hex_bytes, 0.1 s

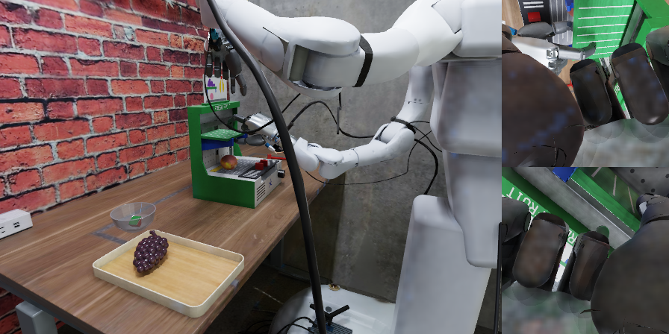R -67 182 1048, -88 28 38, 22 95 -21, 37, tips -21 -133 248, -19 -179 249, -3 -137 150, 18 -140 143, 34 -152 127. L -46 36 903, 12 99 7, -43 -1 90, 73, tips -55 125 240, -56 210 239, -19 146 142, 0 150 131, 19 159 122. Camera 418, 0 28 96, 100 0 0

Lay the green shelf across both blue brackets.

80A81F7C2800800800939800800800800800800800800800800800800800800800800800800800800800342800800800800800800800800800800800800800800800
